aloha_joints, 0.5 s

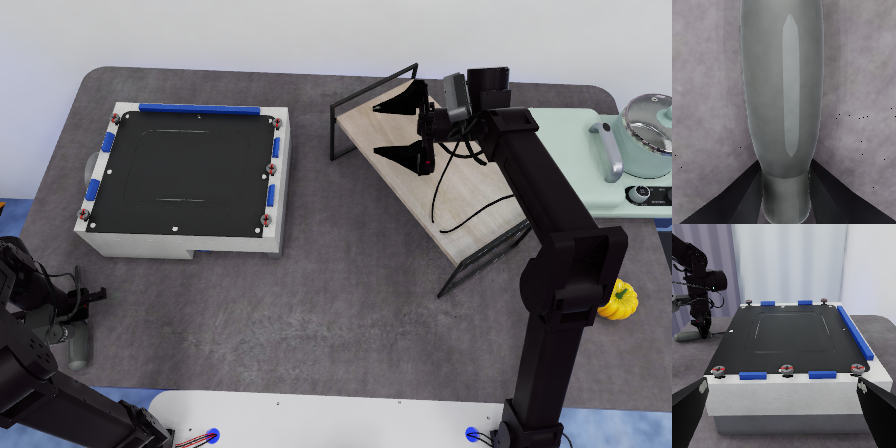R joints 7 124 112 -29 -79 -41, 475 -76 269, 2 99 -12, 100 -2 -2, 88. L joints 41 103 61 -52 -1 -155, 215 490 17, -6 -2 -100, -27 96 0, 25. Camera -6 6 861, 45 -1 -89, 0 -100 1
[0.722, 1.790, 1.058, -0.905, -0.009, -2.705, 0.28, 0.130, 2.158, 1.946, -0.511, -1.379, -0.723, 1.00]

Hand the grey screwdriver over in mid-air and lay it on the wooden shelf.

[0.713, 1.750, 1.131, -1.013, -0.020, -2.678, 0.00, 0.130, 2.158, 1.946, -0.511, -1.379, -0.723, 1.00]
